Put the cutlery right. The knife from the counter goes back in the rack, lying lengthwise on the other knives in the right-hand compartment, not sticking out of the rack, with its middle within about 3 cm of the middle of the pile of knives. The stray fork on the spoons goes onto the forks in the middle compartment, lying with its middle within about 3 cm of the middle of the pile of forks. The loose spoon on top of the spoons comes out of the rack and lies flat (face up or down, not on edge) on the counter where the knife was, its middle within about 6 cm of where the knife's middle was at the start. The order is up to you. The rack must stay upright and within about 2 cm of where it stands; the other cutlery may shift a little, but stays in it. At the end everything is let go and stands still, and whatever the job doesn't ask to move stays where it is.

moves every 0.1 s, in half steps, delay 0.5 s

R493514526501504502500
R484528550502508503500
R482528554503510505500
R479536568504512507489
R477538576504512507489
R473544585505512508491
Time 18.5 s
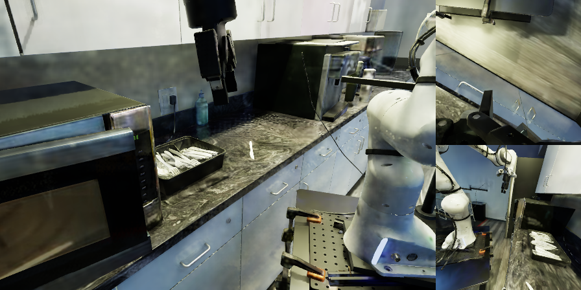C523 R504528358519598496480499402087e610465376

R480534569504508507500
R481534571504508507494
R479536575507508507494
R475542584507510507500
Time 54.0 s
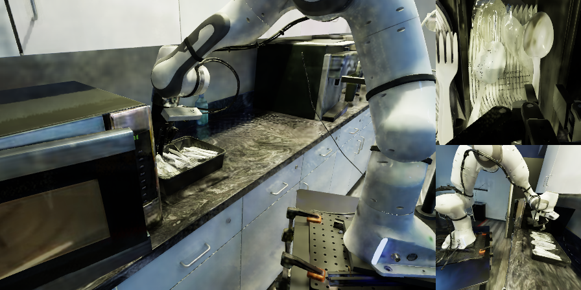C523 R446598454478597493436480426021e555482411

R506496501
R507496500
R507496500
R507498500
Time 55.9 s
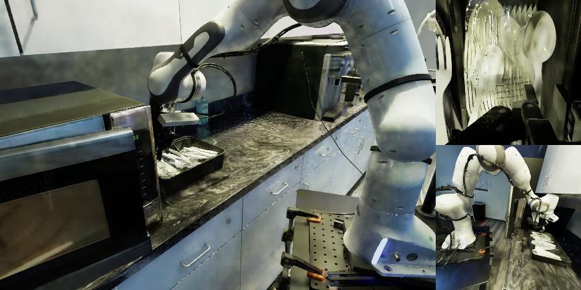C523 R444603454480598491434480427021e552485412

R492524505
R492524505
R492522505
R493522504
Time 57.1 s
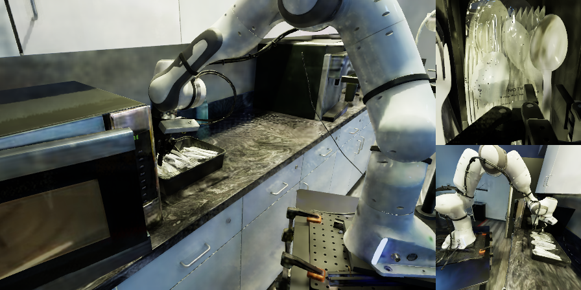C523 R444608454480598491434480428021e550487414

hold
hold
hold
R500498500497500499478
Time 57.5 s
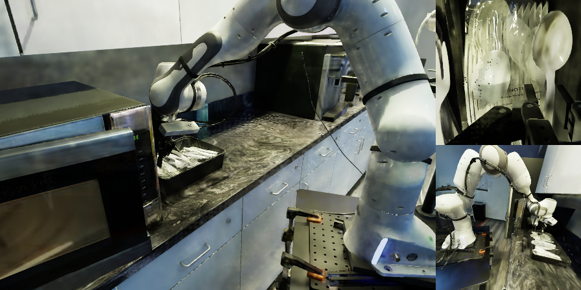C523 R443610455479597492434480428021e550488414

R500498500497500499478
R500498500497500499481
R500498500497500499491
R500498500497500499492
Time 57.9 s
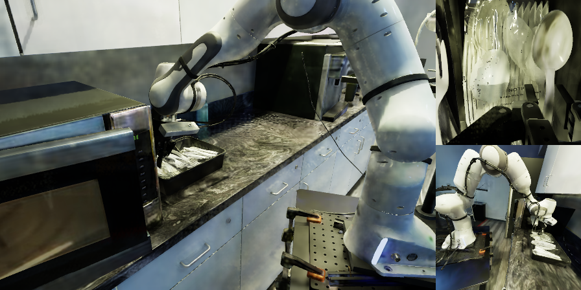C523 R443610455479597493435480427021e550488414

R500498500497500499492
hold
hold
hold
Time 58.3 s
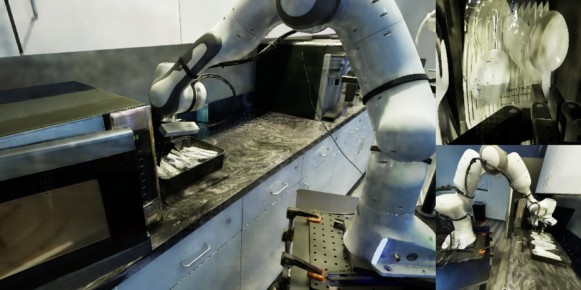C523 R443610455479597493435480427008e550488414

hold
R503478501
R507460503
R511442502
R518428503
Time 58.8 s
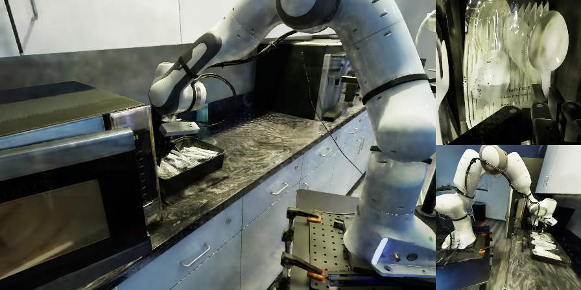C523 R443610455479597492435480427008e550488414

R518442498
R516462495
R513482494
R512496493
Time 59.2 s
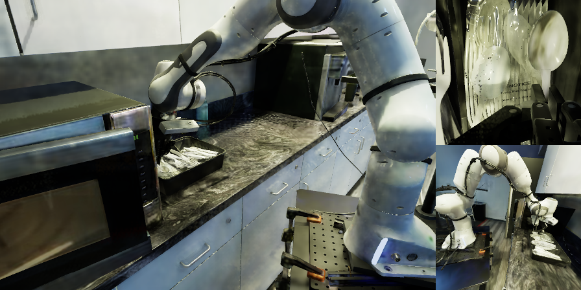C523 R443608456479597491435479427008e550488414

R512502493
R510500494
R507496496
R502494499
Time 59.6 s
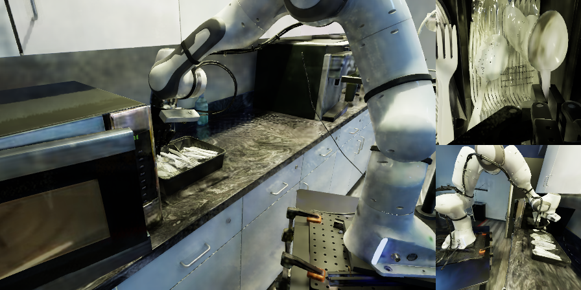C523 R444600457479597491435479427008e553485413

R500496500
hold
R497502502
R495502503
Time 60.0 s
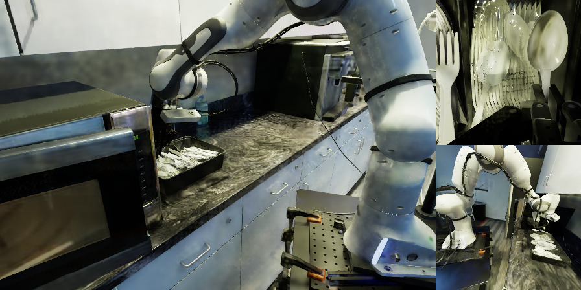C523 R445600456480597491435479427008e554484412

R495502503
R496502500
R496502500
R497502499
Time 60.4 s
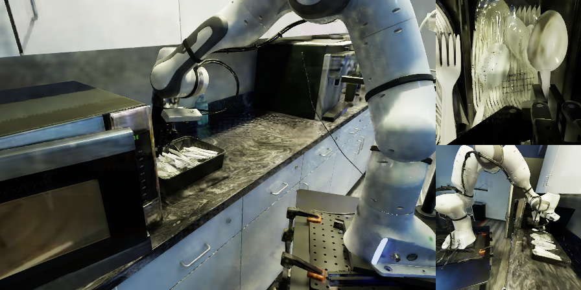C523 R446599455479597491435480427008e554483412

hold
hold
R522502519
R545502538502502499492
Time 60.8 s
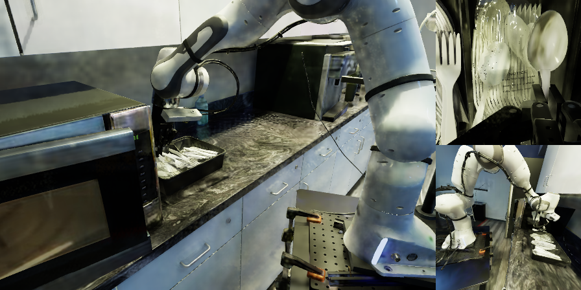C523 R446599456479597491435479427008e554483412

R549500540
R564494545
R572490547503498498492
R580486549
R567486538
R569486539503498498492
R572488542
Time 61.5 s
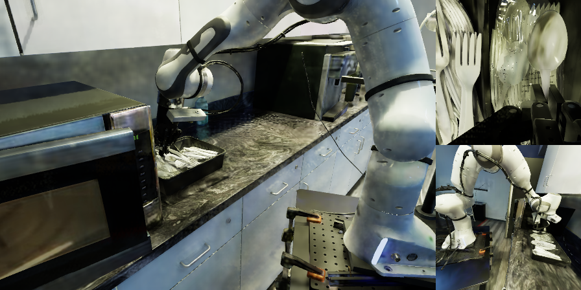C523 R450601460479597492434480428008e556483413

R580490549505498497492
R567490538
R569488542
R570488543
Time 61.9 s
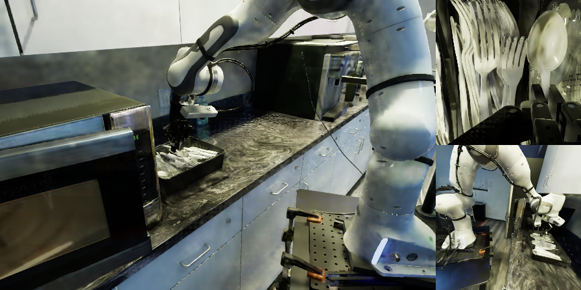C523 R460600468479598492434481427008e560481414

R579488550503498498492
R565488539
R568488540502500496492
R569488542502498496492
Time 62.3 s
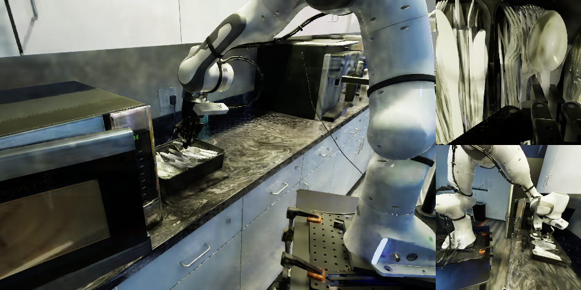C523 R469600475481598494434482427008e564479415

R578488548
R566488537
R569488539502498496492
R571490538
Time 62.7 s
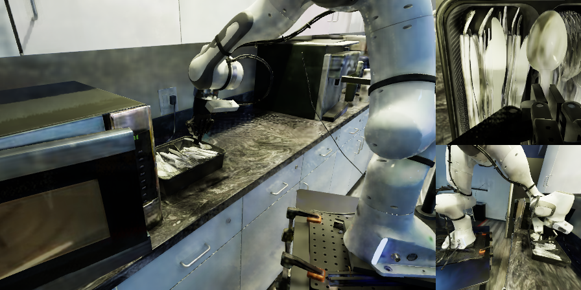C523 R479599483481598495434484427008e567477416

R580490544
R566490534
R568494537500498496492
R571496538501498494492
